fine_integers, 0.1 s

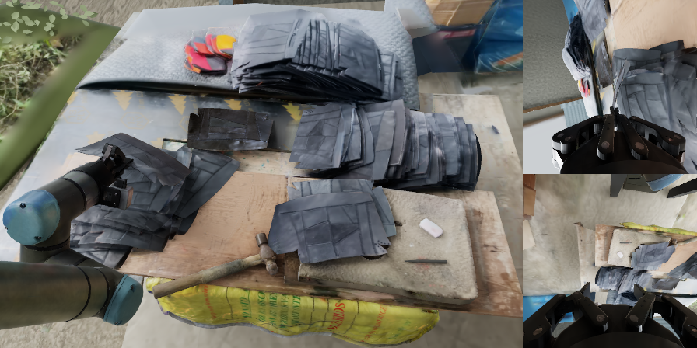R 371 -442 412, 47 0 -88, 1 100 1, 88. L 578 332 165, 83 -15 -54, -50 26 -83, 3. Camera -1 6 854, 62 2 -78, 1 -100 -2
37070,-44244,41155,172,26512,113,8759,57764,33215,16498,-13183,18677,-8864,286

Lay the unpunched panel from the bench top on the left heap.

37071,-44243,41158,172,26512,114,8760,57684,33232,14760,-13191,18679,-8853,13
